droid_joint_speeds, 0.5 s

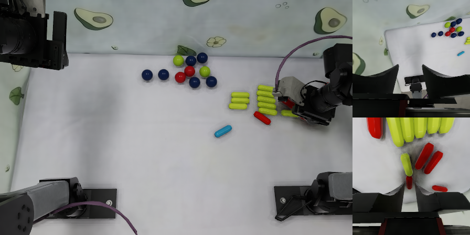R joints -3 86 44 -46 -9 -75, 226 -330 18, 6 16 -99, 95 -31 0, 31. L joints 2 76 94 -76 6 10, 270 308 281, 52 -9 -85, -17 -99 0, 71. Camera -52 54 819, 33 -1 -94, -1 -100 0

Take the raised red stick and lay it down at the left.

[-0.01, 0.00, 0.00, 0.01, 0.01, -0.03, 1.00, -0.87, -0.44, -0.83, 0.80, -0.09, -0.19, 0.19]
